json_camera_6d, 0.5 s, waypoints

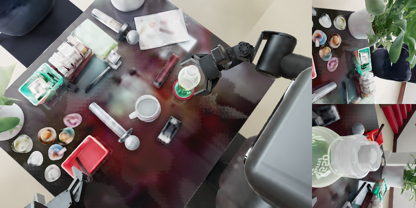R 98 -78 773, -84 41 36, -37 -91 17, 107. L -266 197 597, -47 -55 69, 80 -59 8, 107. Camera 870, 0 -19 -98
{"right": {"position": [0.098, -0.078, 0.773], "rotation": [-0.400, -0.011, -0.916, -0.370, -0.913, 0.173], "gripper": 0.107}, "left": {"position": [-0.266, 0.197, 0.597], "rotation": [-0.360, -0.592, -0.722, 0.803, -0.590, 0.083], "gripper": 0.107}}

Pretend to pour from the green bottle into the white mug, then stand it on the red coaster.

{"right": {"position": [0.134, -0.098, 0.744], "rotation": [-0.397, -0.001, -0.918, -0.376, -0.912, 0.164], "gripper": 0.107}, "left": {"position": [-0.266, 0.197, 0.597], "rotation": [-0.360, -0.592, -0.722, 0.803, -0.590, 0.083], "gripper": 0.107}}
